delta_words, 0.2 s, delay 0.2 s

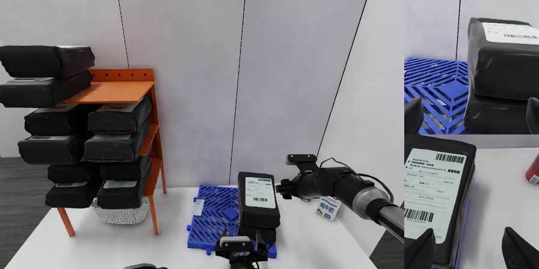R 273 443 491, -1 73 69, 100 0 2, 56. L 118 573 439, 18 11 98, 98 -10 -17, 89. Camera 683, 0 45 89, 100 1 0

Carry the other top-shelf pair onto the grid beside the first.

R right 4 down 5 near 2 tipnear 1 cw 1 close 1 L left 44 up 41 near 4 tipnear 2 tipright 7 open 1
